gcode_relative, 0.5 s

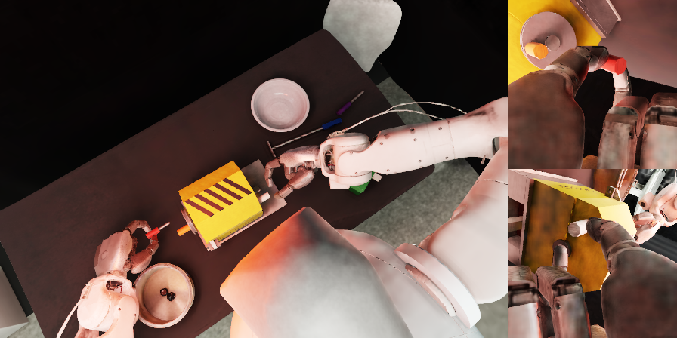R 311 -119 152, -20 74 -64, -84 21 50, 32, tips -54 -72 197, -50 -113 198, -28 -77 96, -8 -81 89, 10 -88 81. L 418 195 116, 6 -57 -82, 99 12 -1, 12, tips -48 83 191, -48 103 192, -29 79 95, -10 81 92, 9 87 81. Camera 188 45 1038, 22 -17 -96, -61 -79 0

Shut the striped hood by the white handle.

T1 G91 G1 X0.0 Y0.0 Z0.0 A0.0 B0.0 C0.0 S34.1
T2 G91 G1 X-104.6 Y-33.4 Z-7.2 A-3.9 B-1.4 C-1.8 S0.0
